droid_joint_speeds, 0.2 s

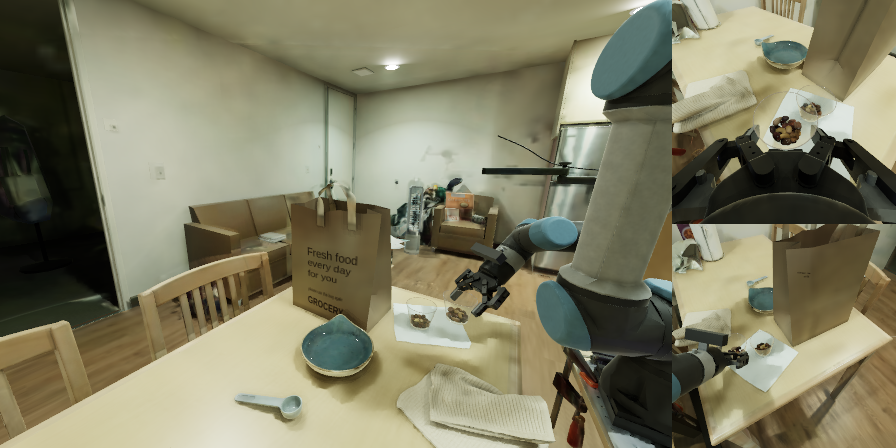R joints -249 -94 149 -121 -51 -125, 344 -88 99, 48 52 -71, 73 -68 -1, 79. Camera 286 660 485, 53 -81 -23, -84 -55 1

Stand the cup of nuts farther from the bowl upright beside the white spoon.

[0.34, -0.22, -0.15, 0.42, -0.03, -0.09, 0.07]
